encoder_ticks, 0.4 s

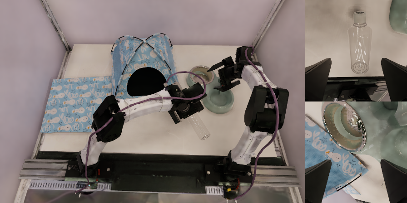R joints -6 107 80 -34 -18 59, 443 -274 111, 50 25 -83, -72 -42 -56, 88. L joints -63 121 105 -51 -15 -87, 242 -134 108, 41 -20 -89, 38 -85 37, 89. Camera -181 8 945, 50 3 -87, 3 -100 -1
1981,3266,2960,1664,1842,2715,88,1330,3427,3239,1471,1874,1054,89

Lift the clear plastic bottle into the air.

1972,3230,3009,1585,1827,2703,89,1318,3476,3308,1435,1890,1030,89
